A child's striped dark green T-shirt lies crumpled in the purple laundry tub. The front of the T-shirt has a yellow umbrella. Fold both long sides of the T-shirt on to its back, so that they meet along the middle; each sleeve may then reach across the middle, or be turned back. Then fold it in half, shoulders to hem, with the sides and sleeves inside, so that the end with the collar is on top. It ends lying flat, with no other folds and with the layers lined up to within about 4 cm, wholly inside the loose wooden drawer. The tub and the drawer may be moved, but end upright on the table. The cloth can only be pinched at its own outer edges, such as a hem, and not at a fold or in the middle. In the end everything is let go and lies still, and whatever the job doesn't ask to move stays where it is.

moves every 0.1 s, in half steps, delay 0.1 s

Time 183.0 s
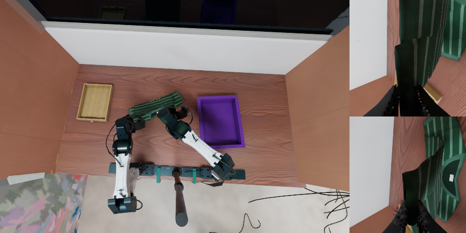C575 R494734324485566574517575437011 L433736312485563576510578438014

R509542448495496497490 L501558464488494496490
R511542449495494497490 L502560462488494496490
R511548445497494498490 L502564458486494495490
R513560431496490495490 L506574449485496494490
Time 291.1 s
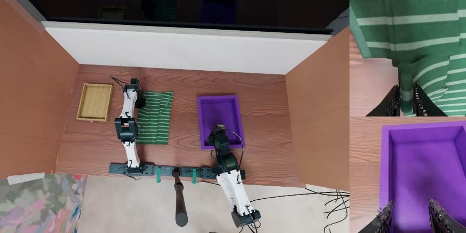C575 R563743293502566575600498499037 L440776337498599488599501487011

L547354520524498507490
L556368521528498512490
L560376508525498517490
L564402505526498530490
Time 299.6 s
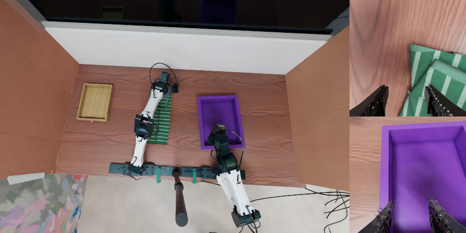C575 R563743293502566575600498499037 L485776372509593535510534406038

hold
L504524505500498500492
L506542509498496499492
L506558512
L505550506496496499500
L505540506497494498500
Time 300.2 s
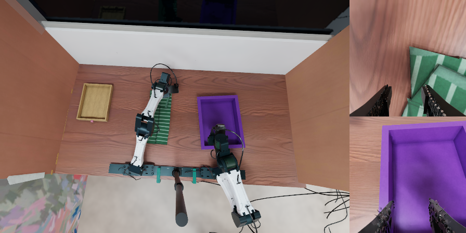C575 R563743293502566575600498499037 L485781373509594534511533406031

L508528510499494497500
L509526511502494497500
L509528508
L508528503
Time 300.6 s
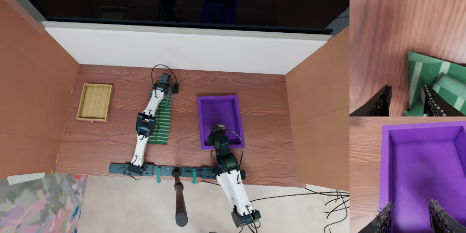C575 R563743293502566575600498499037 L485785375509594534512533406031

L506532499
L507536497496496499500
L507540497494496498500
L507540497496496499500
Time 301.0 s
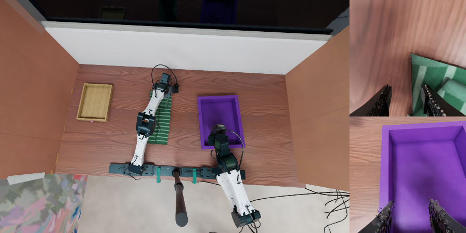C575 R563743293502566575600498499037 L486786376509593535513534407031

L506540495493496500500
L505540493493496500500
L505538493494496501500
L506538492496498499500
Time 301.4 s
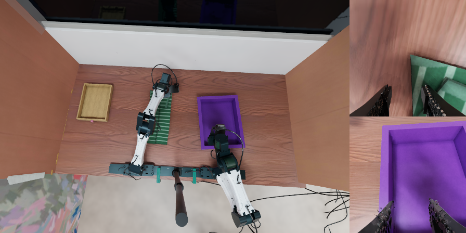C575 R563743293502566575600498499037 L486786376509593535514534407031

L504538491494498501500
L501536488493498500500
L497532486492498502500
L497532486492500502500
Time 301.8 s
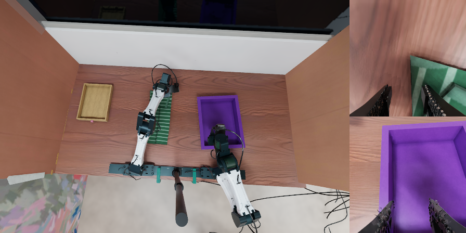C575 R563743293502566575600498499037 L486787377510593537515535408031

L497530486492500502500
L497530486493500503500
L497530486493500503500
L497530486493500503500
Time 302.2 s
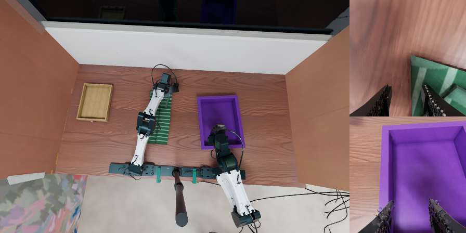C575 R563743293502566575600498499037 L486787377510592537516535408031

L499530484492502502500
L497530483491502503500
L497530483491502503500
L497530483491502503500
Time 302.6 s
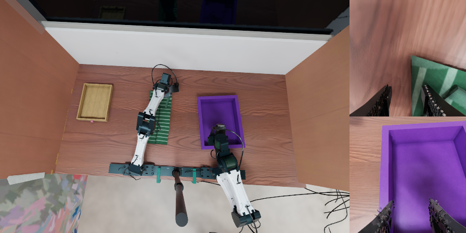C575 R563743293502566575600498499037 L486787378510592537516535408031

L497528483491502503500
L497528483491502503470
L497528486493502503470
L496524488493502503489
L496522488495500504489
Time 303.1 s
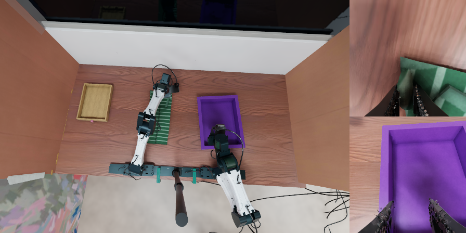C575 R563743293502566575600498499037 L487788377510593536516534407012

L495522489495500504489
L495522487495500504490
L495522487493502503490
L495522487492502504490
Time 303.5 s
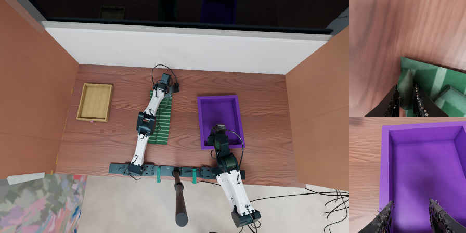C575 R563743293502566575600498499037 L487788377510593536516535408012

L495522487492502504490
L495520489495502504490
L495520489495502504490
L495522489495502504490
L495522487492502504490
L495522487492502504490
L495522489495502504490
L495520489495500504490
L495522487492500504490
L494522488494500505490
L495520489495502504490
L473478484500492507490
L452438474505484511490
L433396471511476515490
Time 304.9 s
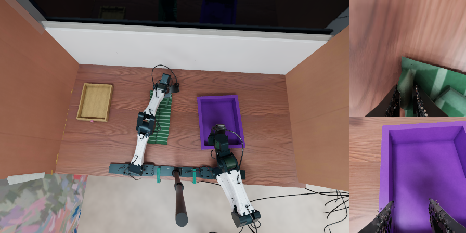C575 R563743293502566575600498499037 L486788376511592537517535408012

L423356474519470515490
L439358497524476511490
L457364517527484507490
L447344514532480507490
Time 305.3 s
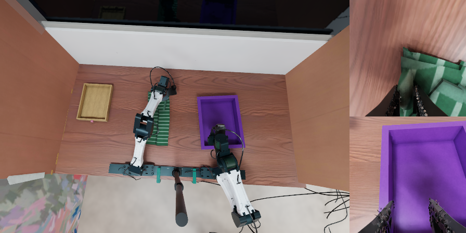C575 R563743293502566575600498499037 L479784369501594534523533409012

L453358509528484505490
L461362514528488502490
L447338510533482505490
L454354507528484505490
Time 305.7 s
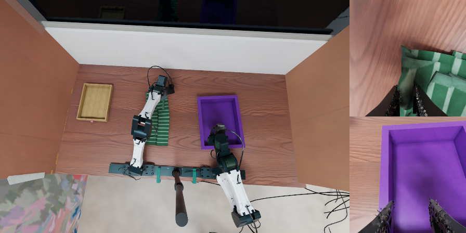C575 R563743293502566575600498499037 L475778369496593537527537411012

L462364510529488503490
L439354504529478503490
L446368501527480504490
L419346495530470506490
